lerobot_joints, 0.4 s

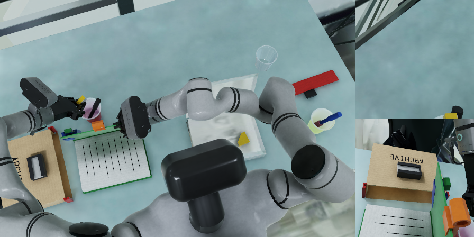R joints 59 110 -112 -102 -132 -77 165, 331 124 192, 27 62 -74, 95 -8 29, 3. L joints -32 -91 74 60 103 82 -112, 458 216 134, 37 -61 -70, -87 -50 -2, 13. Camera -68 83 1194, 34 -12 -93, -32 -95 0
{"right_j1.pos": 59.3, "right_j2.pos": 110.3, "right_j3.pos": -112.3, "right_j4.pos": -102.5, "right_j5.pos": -132.2, "right_j6.pos": -76.9, "right_j7.pos": 164.9, "right_grip.pos": 5, "left_j1.pos": -32.2, "left_j2.pos": -90.6, "left_j3.pos": 74.2, "left_j4.pos": 59.6, "left_j5.pos": 102.7, "left_j6.pos": 81.7, "left_j7.pos": -112.2, "left_grip.pos": 21}

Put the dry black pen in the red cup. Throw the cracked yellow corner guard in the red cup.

{"right_j1.pos": 59.3, "right_j2.pos": 110.3, "right_j3.pos": -112.3, "right_j4.pos": -102.5, "right_j5.pos": -132.2, "right_j6.pos": -76.9, "right_j7.pos": 164.9, "right_grip.pos": 0, "left_j1.pos": -31.9, "left_j2.pos": -94.3, "left_j3.pos": 75.3, "left_j4.pos": 53.8, "left_j5.pos": 104.0, "left_j6.pos": 77.8, "left_j7.pos": -106.6, "left_grip.pos": 0}
